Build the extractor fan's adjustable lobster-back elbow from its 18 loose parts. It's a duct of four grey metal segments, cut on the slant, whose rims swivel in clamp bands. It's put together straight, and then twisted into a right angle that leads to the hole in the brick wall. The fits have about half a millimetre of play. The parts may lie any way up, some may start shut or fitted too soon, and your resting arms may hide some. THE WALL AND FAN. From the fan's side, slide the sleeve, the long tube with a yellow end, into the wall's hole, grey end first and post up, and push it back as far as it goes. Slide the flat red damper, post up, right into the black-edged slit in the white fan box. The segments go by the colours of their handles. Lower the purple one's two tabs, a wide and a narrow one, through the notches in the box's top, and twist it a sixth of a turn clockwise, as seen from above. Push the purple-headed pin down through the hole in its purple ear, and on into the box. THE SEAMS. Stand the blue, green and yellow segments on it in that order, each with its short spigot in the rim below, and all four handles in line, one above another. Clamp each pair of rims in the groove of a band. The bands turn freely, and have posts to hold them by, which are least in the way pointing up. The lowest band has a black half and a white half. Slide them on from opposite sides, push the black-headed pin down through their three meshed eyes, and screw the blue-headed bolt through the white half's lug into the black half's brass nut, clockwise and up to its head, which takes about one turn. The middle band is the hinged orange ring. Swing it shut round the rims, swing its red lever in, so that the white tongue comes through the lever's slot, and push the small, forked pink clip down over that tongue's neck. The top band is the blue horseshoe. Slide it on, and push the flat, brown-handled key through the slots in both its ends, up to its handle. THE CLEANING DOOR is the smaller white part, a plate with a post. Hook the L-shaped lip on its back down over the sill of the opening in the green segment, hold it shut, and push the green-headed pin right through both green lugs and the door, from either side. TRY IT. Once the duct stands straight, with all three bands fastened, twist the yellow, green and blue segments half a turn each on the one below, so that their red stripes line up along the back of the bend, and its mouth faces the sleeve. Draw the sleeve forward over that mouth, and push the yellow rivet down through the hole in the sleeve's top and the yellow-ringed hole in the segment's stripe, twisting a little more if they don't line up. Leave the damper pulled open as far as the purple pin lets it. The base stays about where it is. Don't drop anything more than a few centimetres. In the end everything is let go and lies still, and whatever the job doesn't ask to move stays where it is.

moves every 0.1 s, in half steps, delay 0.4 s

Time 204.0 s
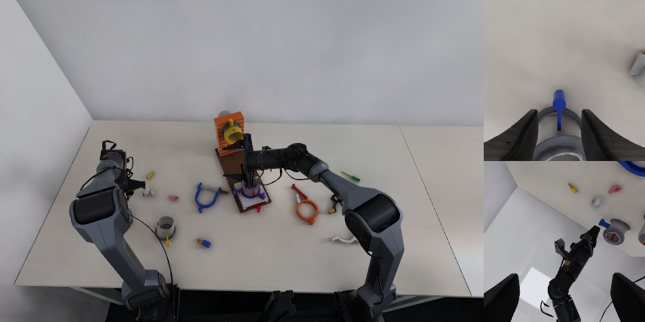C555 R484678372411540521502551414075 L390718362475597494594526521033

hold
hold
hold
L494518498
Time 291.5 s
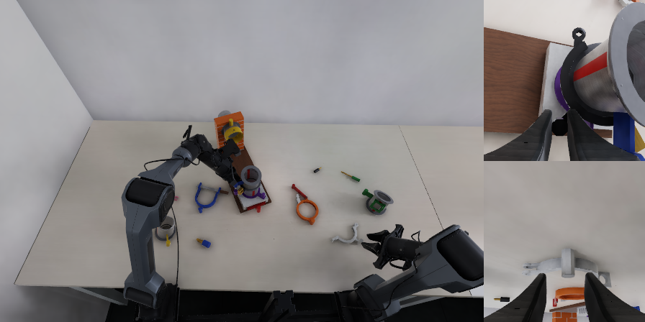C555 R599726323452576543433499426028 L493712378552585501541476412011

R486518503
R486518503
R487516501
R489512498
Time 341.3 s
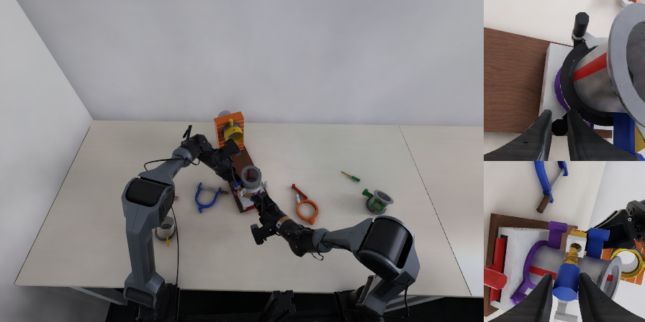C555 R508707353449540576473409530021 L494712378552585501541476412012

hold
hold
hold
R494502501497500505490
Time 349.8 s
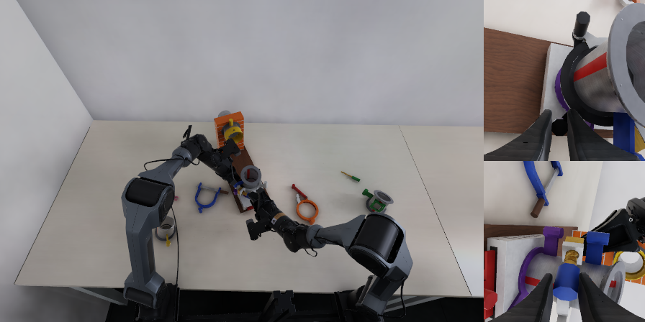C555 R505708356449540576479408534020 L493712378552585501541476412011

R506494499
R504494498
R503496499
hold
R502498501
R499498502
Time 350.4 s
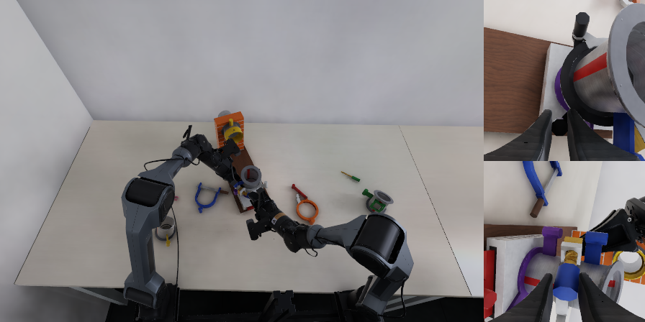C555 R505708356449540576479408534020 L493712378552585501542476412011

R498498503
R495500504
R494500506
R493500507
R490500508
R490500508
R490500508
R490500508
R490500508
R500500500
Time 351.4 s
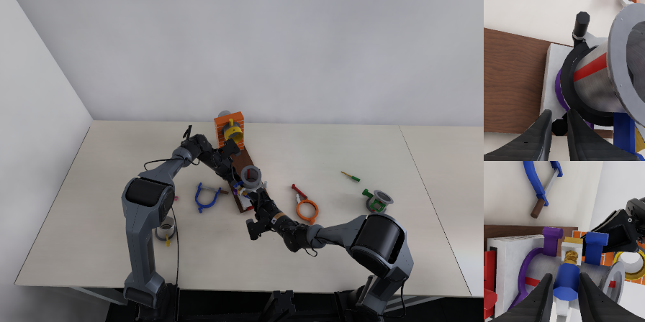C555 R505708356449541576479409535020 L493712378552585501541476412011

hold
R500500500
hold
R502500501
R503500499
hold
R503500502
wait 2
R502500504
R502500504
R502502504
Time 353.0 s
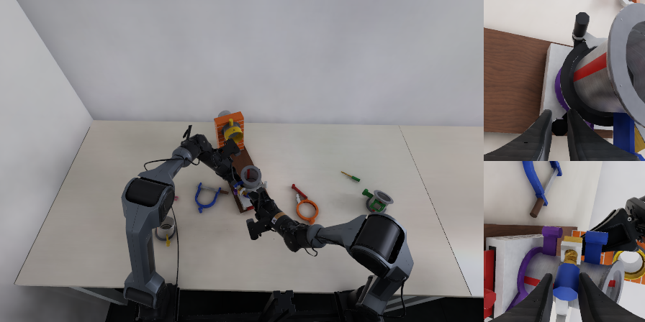C555 R505708356449540576479408534020 L493712378552585501541476412011

R491502506
R490502508
R488502507
R491502506
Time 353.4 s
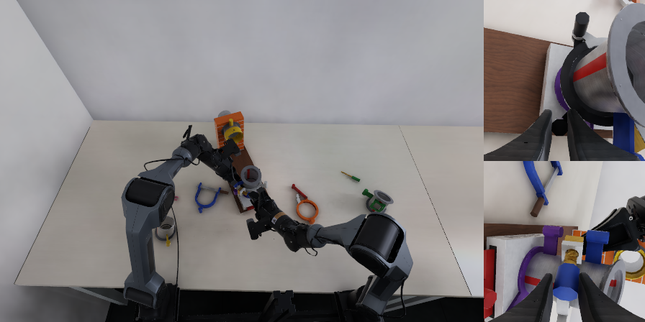C555 R505708356449540576479408534020 L493712378552585501541476412011

R492502505
R495500504
R495500504
R495500504
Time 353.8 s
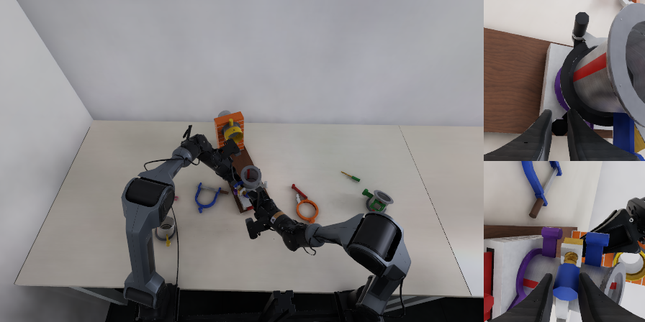C555 R504708357449540576479408534020 L493712378552585501541476412011

R495500504
R496500502
hold
hold
hold
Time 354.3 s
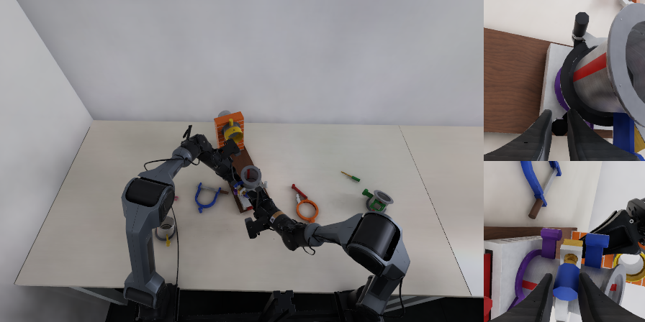C555 R503708357449540576479408534020 L493712378552585501541476412011

hold
hold
R497502501
R496502502
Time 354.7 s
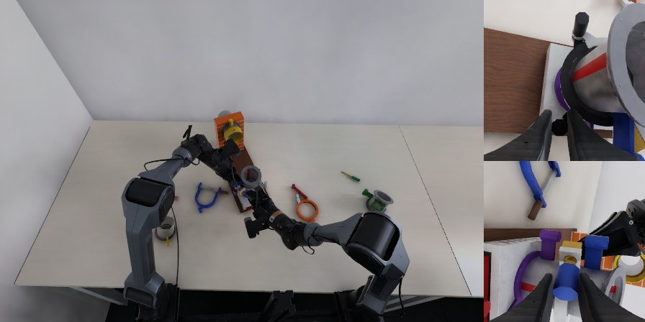C555 R503708358449540576479408534020 L494712378552585501541476412011

R496502502
R496500502
R496502502
hold
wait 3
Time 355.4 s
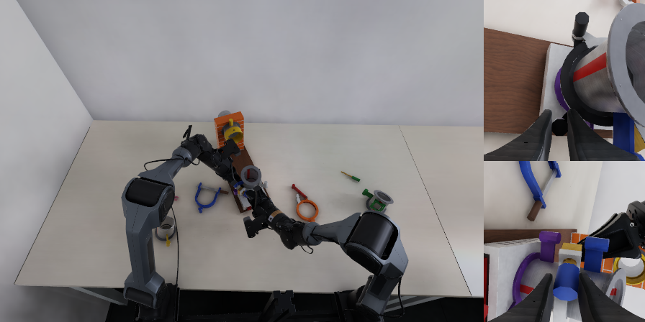C555 R503709358449540576479408534020 L493712378552585501541476412011

R500500500
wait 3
R499498502489502510490
R499496502478506519490
R499496502468508527490
R497496501464508529490
R497496501463508531490
R497496501464508529490
R497496501464506529490
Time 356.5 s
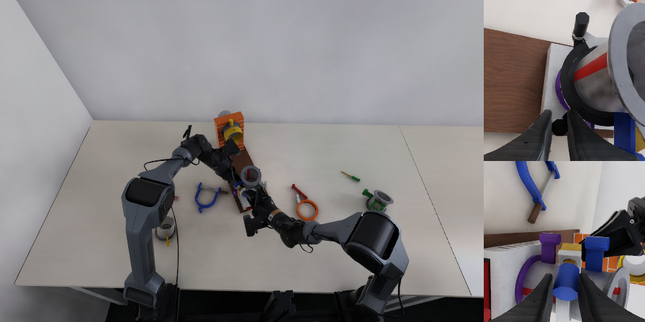C555 R502709358448543574487411543020 L493712378552585501541476412011

R497496501465506528490
R497496501476504518490
R497494501489502510490
R497494501
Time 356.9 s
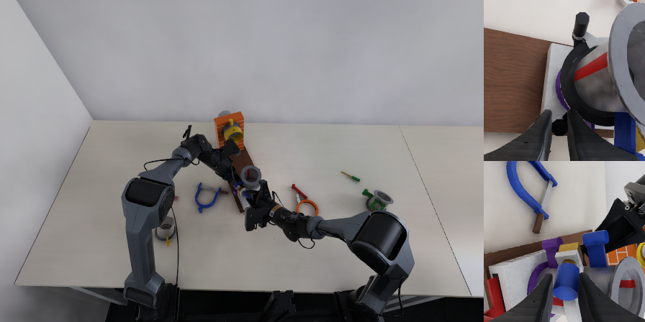C555 R502709358445549567504421561020 L493712378552585501541476412011

R497494501
R500494500
R499494502
R497494501
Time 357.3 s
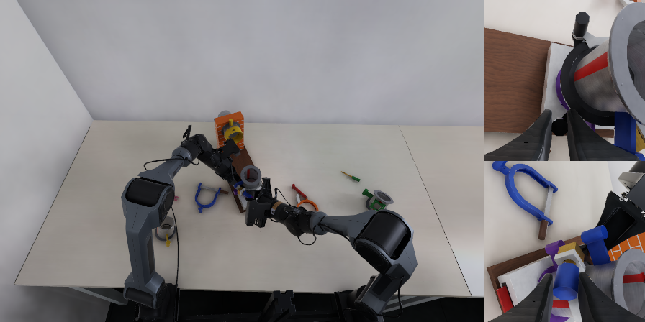C555 R502709358443551564511428568020 L493712378552585501541476412011

R497494501
R500498500
R498502499500500500490
R498502499500500500525
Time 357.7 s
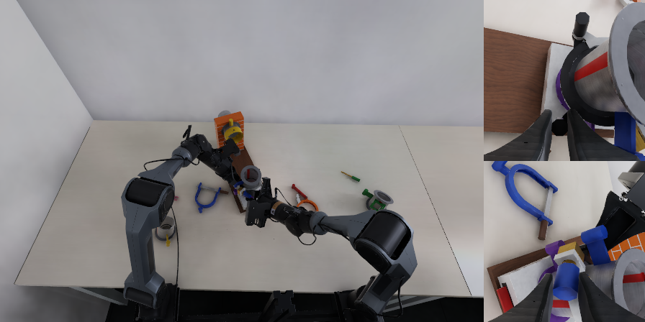C555 R502709358443551564511428568020 L493712378552585501541476412011

R498500499500500500525
R499500497500500500517
hold
hold
hold
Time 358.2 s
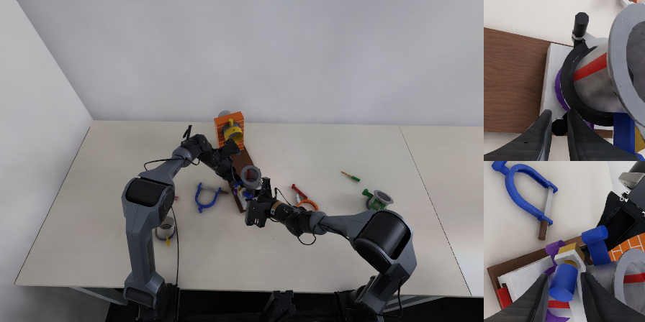C555 R502709358443552564511428568042 L494712378552585501542475412011

hold
hold
hold
hold
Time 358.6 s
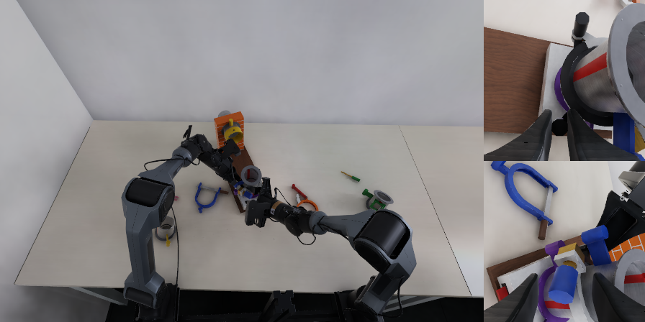C555 R502709359443551564512428568044 L494712378552585501542475412011

hold
R516484486505496496500
R532470476512494493500
R531466482522486488500
R523472494530482484500
R515476507535478480500
R511474512539478480500
R508478513540478478500
R508482510540478478500
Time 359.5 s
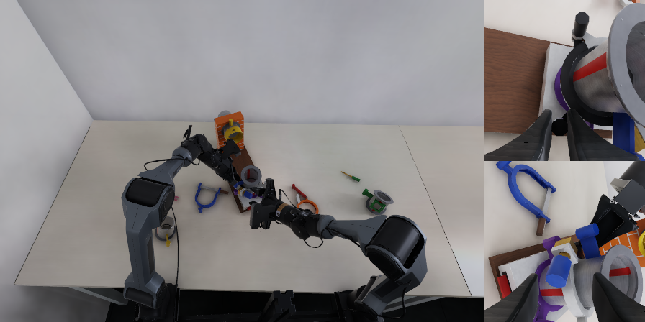C555 R506705356441549565504422562044 L494712378552585501541476412011

R507488507540476478500
R506494506539476480500
R503504502537476479500
R503516499537476479500
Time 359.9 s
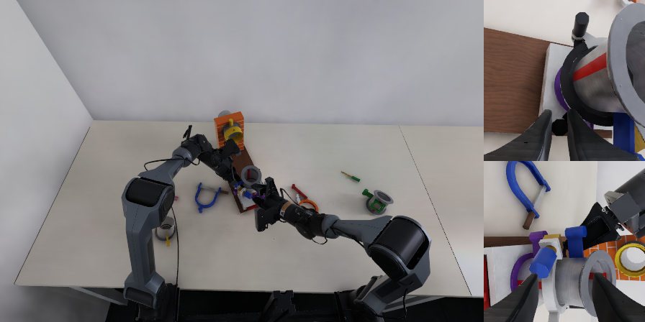C555 R507701358438540567486410541044 L494712378552585501541476412011

R502524494537476479500
R501528491538476482500
R501530487537476483496
R501526484532478487500
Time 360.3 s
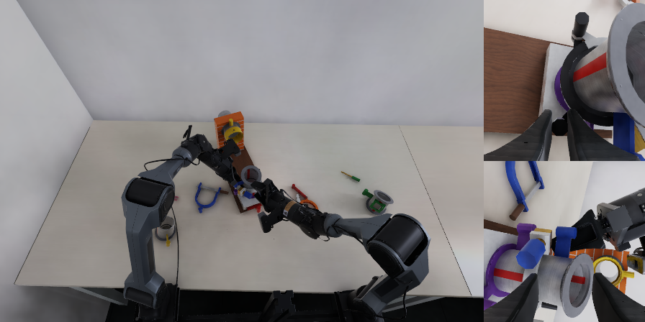C555 R507700358433534566474406521044 L494712378552585501541476412011

R501522484525482490500
R498520489519486493500
R495520492515488495500
R493522496512490496500
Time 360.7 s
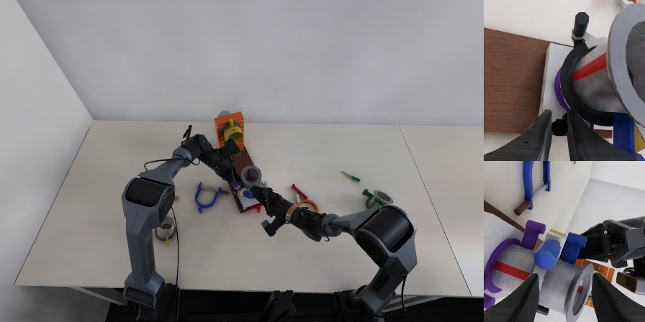C555 R507704357427527564464407498041 L494712378552585501541476412011

R493522496511492498500
R494518498508494498500
R498510499506496499500
R498506499
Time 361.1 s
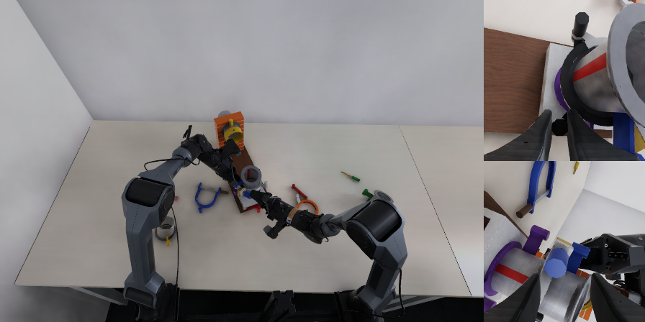C555 R506706356424522561462409486041 L494712378552585501541476412011

hold
R500506500
R500506500
hold
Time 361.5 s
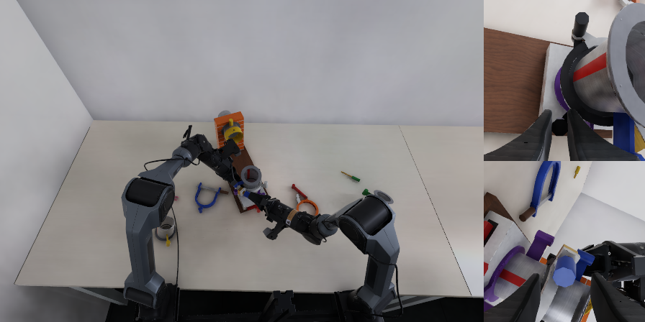C555 R506708356423521560461410481041 L494712378552585501541476412011

hold
hold
hold
R495498504498500499504
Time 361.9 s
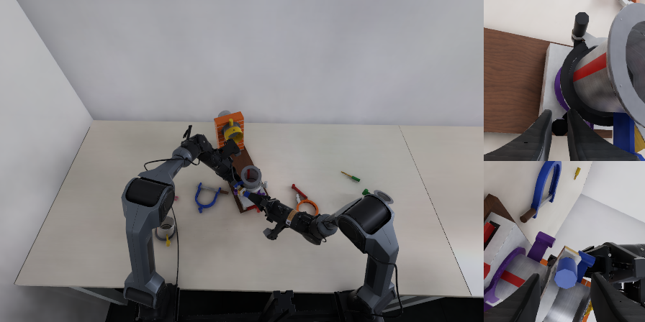C555 R506709355423521560461410481041 L494712378552585501541476412011

R488500507
R488500507
R488502507497498501507
R487504508496500500507
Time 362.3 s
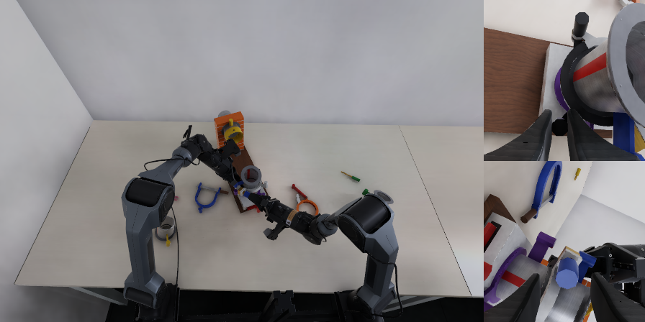C555 R506709355422521560461410481042 L494712378552585501541476412011

R488506504
R492506502
R496506500
R497504498
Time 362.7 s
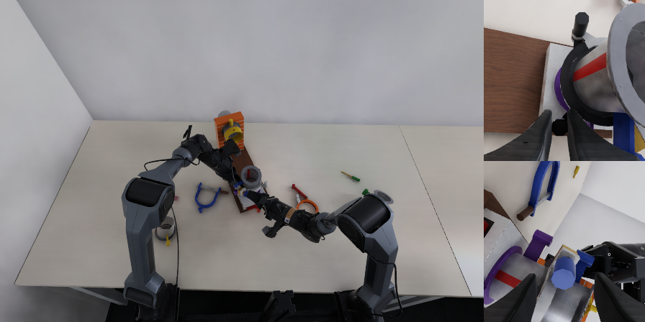C555 R504708358422520560461410480050 L494712378552585501541476412011

R497504498
R497504498
R497502498
hold
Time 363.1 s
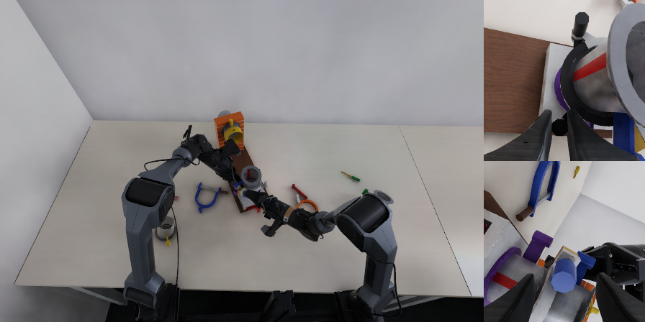C555 R504709358422521559461410481050 L494712378552585501541476412011

hold
hold
hold
R501498503499500502460
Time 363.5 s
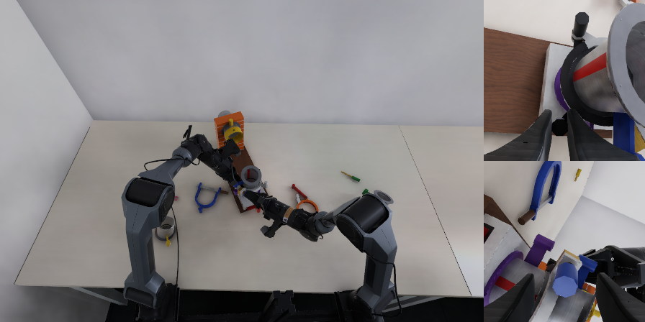C555 R503709357422522559461410482050 L494712378552585501541476412011

R502498501499500502460
R500498500500500500474
R498500499500498500491
R500500500500498500491
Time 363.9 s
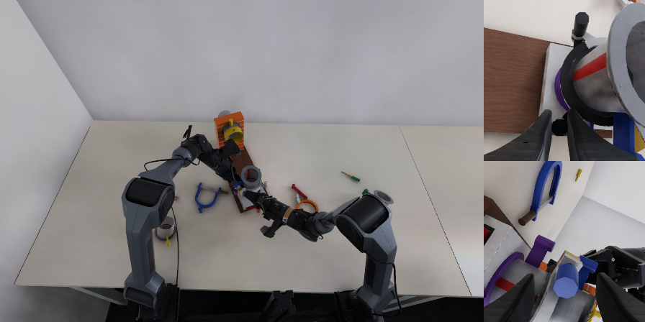C555 R503709357422522559461410483028 L494712378552585501541476412011

R500500500500500500491
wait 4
R500498500489502510490
R499494502476506518490
R499492502465508528490
R499492502463510531490
R499492502462510533490
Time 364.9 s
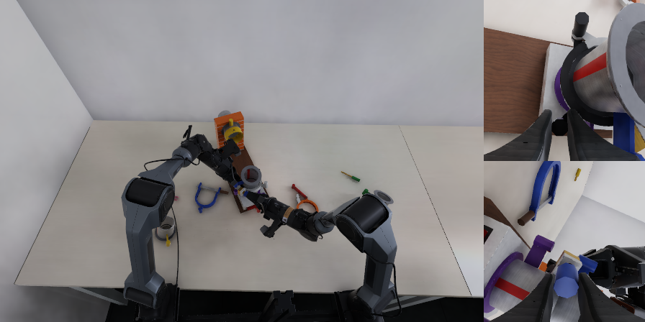C555 R503709357422522559462409484020 L494712378552585501541476412011

R499492502462510533490
R497492501462510533490
R498494503462510533490
R499494502460510532490
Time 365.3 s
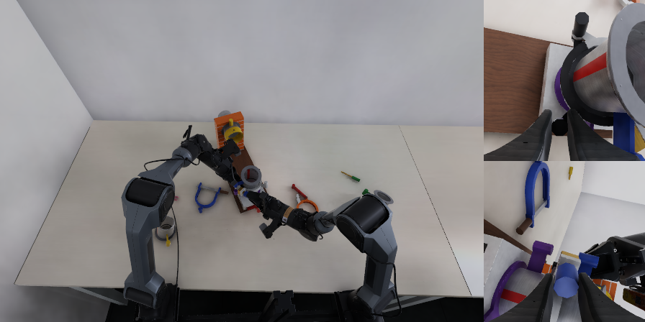C555 R503709357422522559476403505020 L494712378552585501541476412011

R499494502460510532490
R499494502460510532490
R499494502460510532490
R499496502462510533490
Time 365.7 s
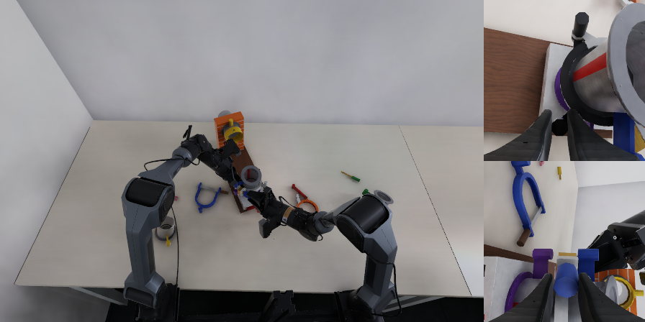C555 R503709357422522559496405530020 L494712378552585501541476412011

R498496503463510531490
R499496502462510530490
R499496502460510532490
R499496502460510532490
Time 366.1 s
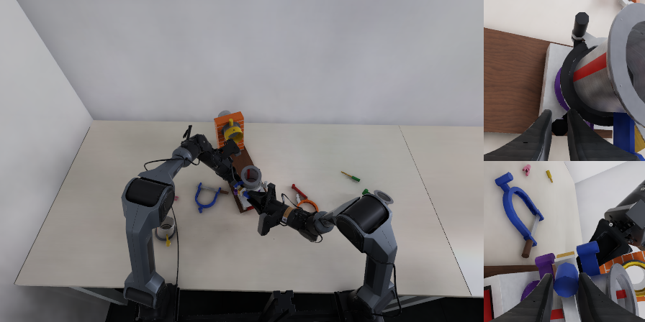C555 R503709357422522559511413548020 L494712378552585501541476412012

R499496502460510532490
R499496502460510532490
R501496503460510532490
R501496503462510530490
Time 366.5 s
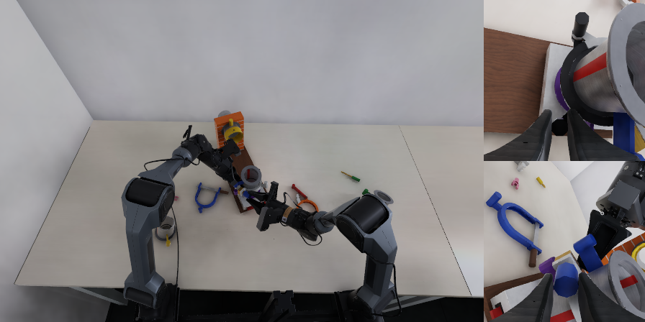C555 R503708357422522559528429565020 L494712378552585501541476412012

R501498503462512530490
R501498503462512530490
R499498502462510530490
R501498503460510532490
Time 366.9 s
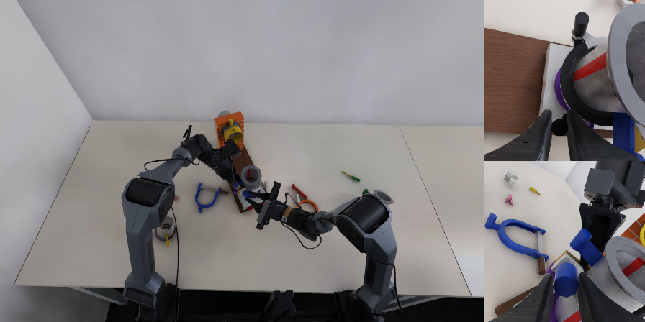C555 R502708357422522559545454577020 L494712378552585501541476412012

R501498503460512532490
R499498502460510532490
R499498502462510530490
R501498503462510530490
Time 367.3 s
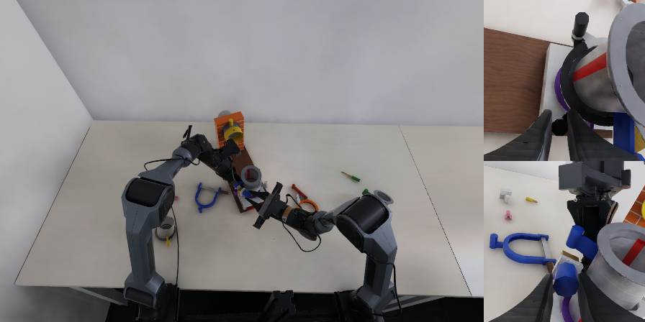C555 R502708357422522559554477581020 L494712378552585501541476412012

R499498502462510530490
R499498502462510530490
R499500502462510530490
R499500502462510530490
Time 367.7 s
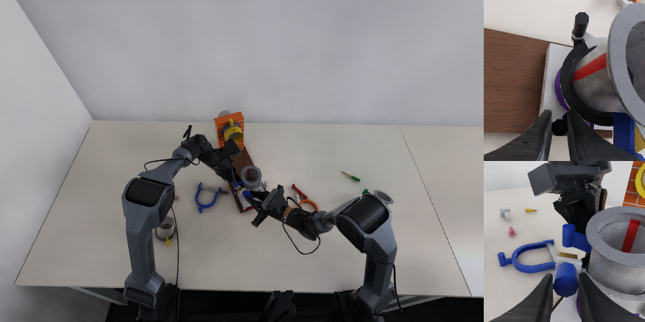C555 R502708358422523559561508579020 L494712378552585501541476412012

R499500502462510530490
R499500502460512532490
R497500501460512532490
R499500502460512532490
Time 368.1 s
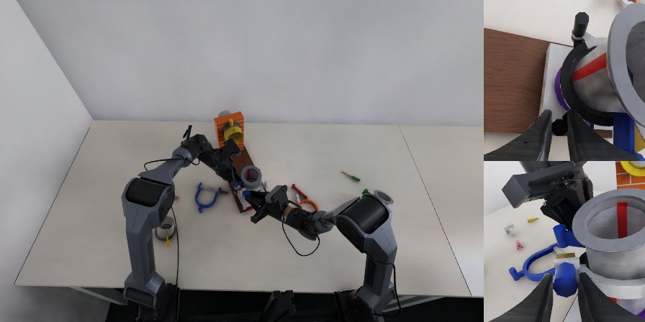C555 R502708358422523559563534570020 L494712378552585501541476412012

R501500503460510532490
R501500503462510530490
R499500502462510530490
R499500502462510530490
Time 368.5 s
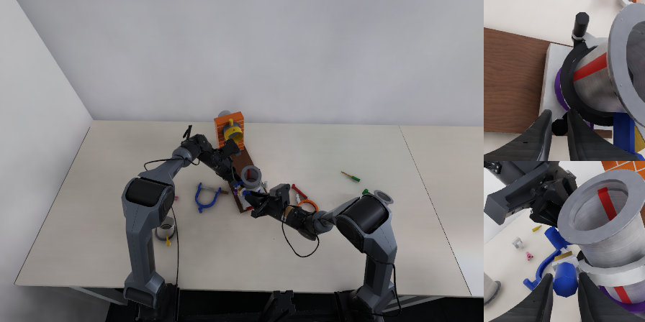C555 R502708358422523559560557557020 L494712378552585501541476412012

R499500502462510530490
R497500501462510530490
R497500501464510529490
R499500502477506521490
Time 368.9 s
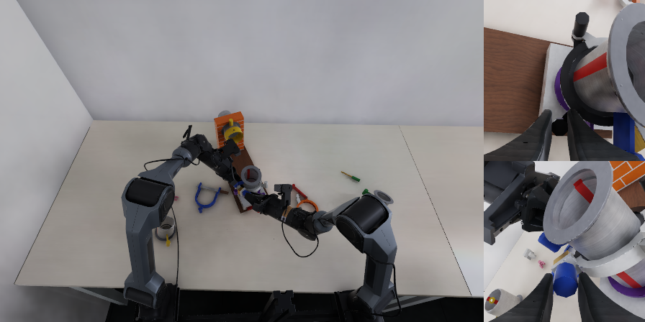C555 R502708358422523559552576539020 L494712378552585501541476412011

R499500502489504510490
hold
hold
R500500500502500501514
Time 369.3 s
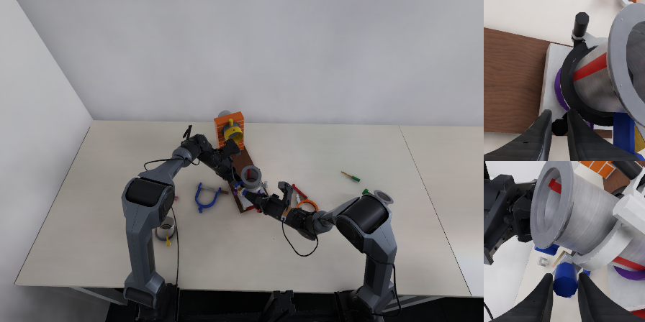C555 R502708358422523559540590518020 L494712378552585501541476412012

R500500500502500501506
hold
hold
hold
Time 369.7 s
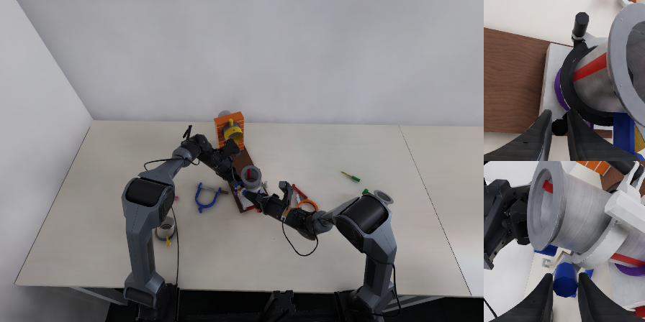C555 R502708358422523559539591517026 L494712378552585501541476412011

hold
hold
hold
hold
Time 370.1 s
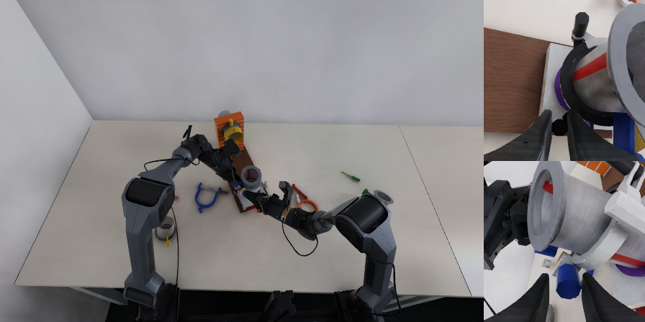C555 R502708358422522559539591517026 L494712378552585501541476412011

hold
hold
R505498496498500499505
R512498493500500500505
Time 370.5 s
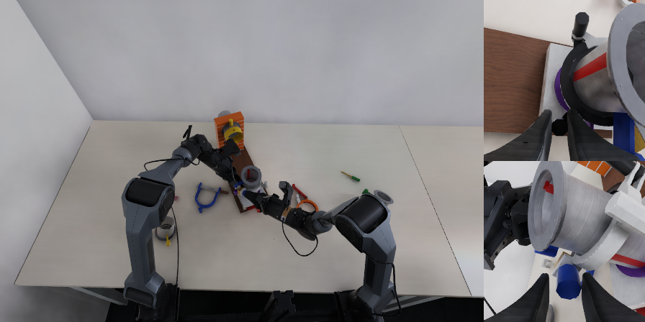C555 R502708358422522559539591517026 L494712378552585501541476412011

R515498491
R516496486
R519492489
R514492493536492471500
R510492495572482444500
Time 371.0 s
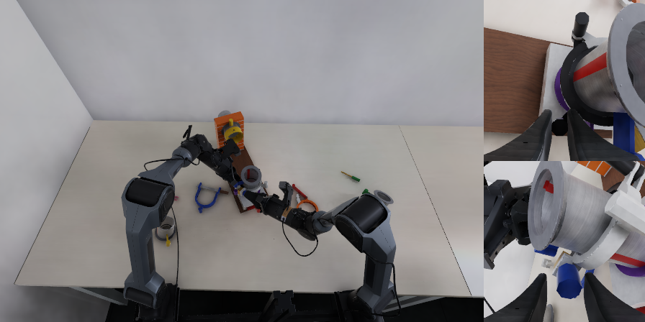C555 R503708358422522559539591517030 L494712378552585501541476412011

R505496496597476424500
R505498496605474418500
R505500496607474417500
R505500496607474417500
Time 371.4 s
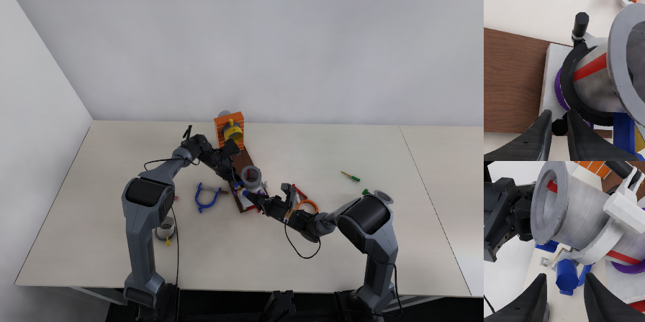C555 R504707357423521560548582532030 L494712378552585501541476412011

R505500496607474417500
R505500496607474417500
R505500496607474417500
R505498496607474417500
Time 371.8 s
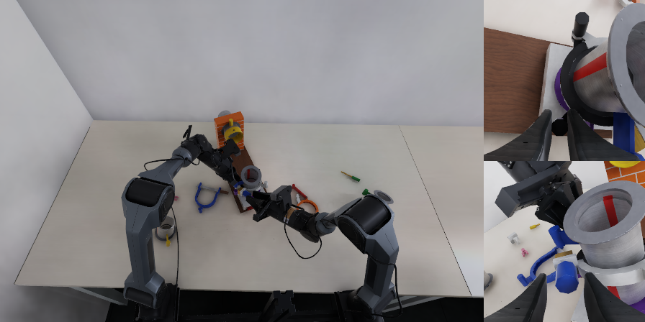C555 R504707357423521560563521574030 L494712378552585501541476412011

R507498497607474417500
R507500497607474417500
R505498496607474417500
R505498496607472417500
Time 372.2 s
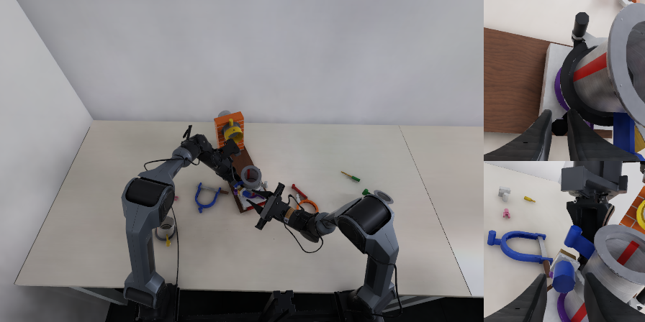C555 R504707357423521560543447574030 L494712378552585501541476412012

R505498496605472418500
R505498496605474418500
R505500496569482445500
R504502498535492472500
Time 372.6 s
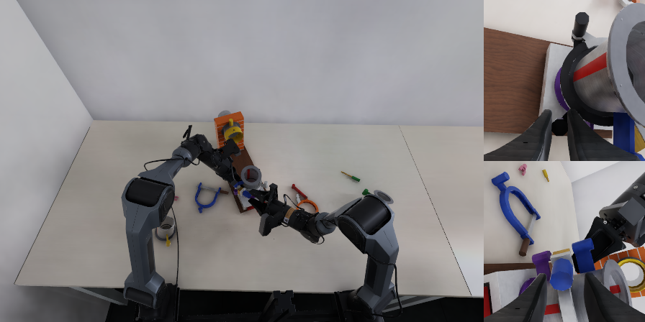C555 R504708357423521560496404529030 L494712378552585501541476412012

R504500498508498491500
R504500498
R505500496
R505500496
